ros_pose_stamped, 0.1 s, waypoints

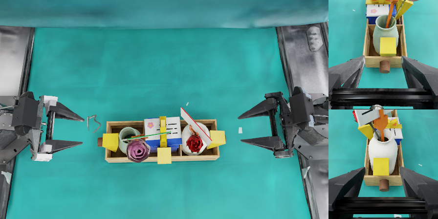R -43 -212 171, 1 89 -45, 100 0 1, 53. L -41 203 155, 2 -87 -49, -100 -2 0, 54. Camera -222 0 827, 33 -2 -94, -1 -100 2
right_pose: {position: {x: -0.0430, y: -0.2124, z: 0.1705}, orientation: {x: -0.600, y: -0.603, z: -0.376, w: 0.368}}
right_gripper: {position: 0.0534}
left_pose: {position: {x: -0.0407, y: 0.2026, z: 0.1546}, orientation: {x: 0.615, y: -0.604, z: 0.363, w: 0.355}}
left_gripper: {position: 0.0542}

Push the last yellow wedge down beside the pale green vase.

right_pose: {position: {x: -0.0429, y: -0.2124, z: 0.1698}, orientation: {x: -0.601, y: -0.599, z: -0.377, w: 0.371}}
right_gripper: {position: 0.0541}
left_pose: {position: {x: -0.0451, y: 0.1979, z: 0.1602}, orientation: {x: 0.614, y: -0.604, z: 0.364, w: 0.355}}
left_gripper: {position: 0.0536}
